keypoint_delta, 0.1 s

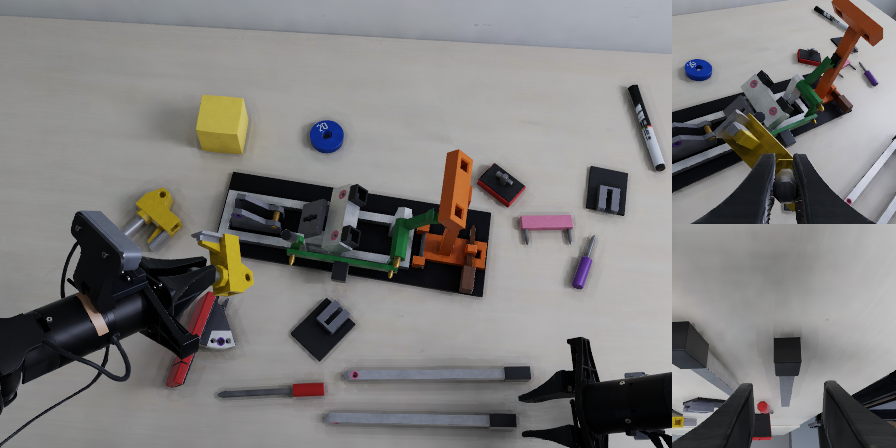R 239 904 149, -72 70 1, -1 0 -100, 37. L -144 720 263, 70 47 54, 69 -26 -67, 11. Camera 951, 0 91 41, 100 0 0

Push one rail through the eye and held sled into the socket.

R491509499500500506499500497 L500500500491501512506495496
